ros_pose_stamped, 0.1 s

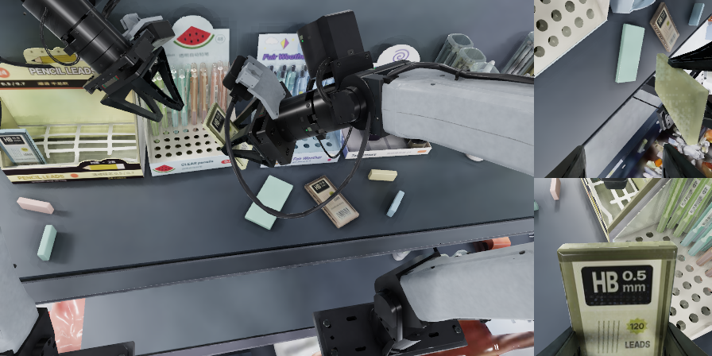R 270 -39 136, 31 73 -61, 92 -40 -2, 47. L 310 57 166, -28 -60 -74, -28 -69 67, 45. Camera -91 15 554, 55 -17 -82, -18 -98 9
right_pose: {position: {x: 0.2697, y: -0.0390, z: 0.1360}, orientation: {x: -0.753, y: -0.489, z: -0.363, w: 0.248}}
right_gripper: {position: 0.0468}
left_pose: {position: {x: 0.3102, y: 0.0574, z: 0.1659}, orientation: {x: 0.915, y: -0.186, z: -0.085, w: 0.348}}
left_gripper: {position: 0.0450}

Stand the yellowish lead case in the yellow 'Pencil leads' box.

right_pose: {position: {x: 0.2697, y: -0.0389, z: 0.1360}, orientation: {x: -0.753, y: -0.489, z: -0.363, w: 0.248}}
right_gripper: {position: 0.0361}
left_pose: {position: {x: 0.3012, y: 0.0358, z: 0.1823}, orientation: {x: 0.931, y: -0.159, z: -0.081, w: 0.318}}
left_gripper: {position: 0.0455}
